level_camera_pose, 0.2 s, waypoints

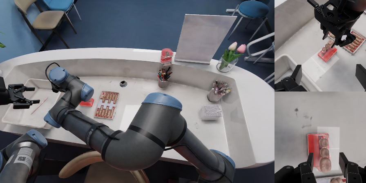R -428 751 420, -17 97 20, 17 -17 97, 45. L -572 595 343, 57 71 42, 59 1 -81, 88. Camera 869, -6 86 50, 100 7 0
R393688355483597520517483597045 L357649336557571542559501419088

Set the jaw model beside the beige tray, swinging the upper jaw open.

R407677358487597518526486595053 L357649336557571542559501419087
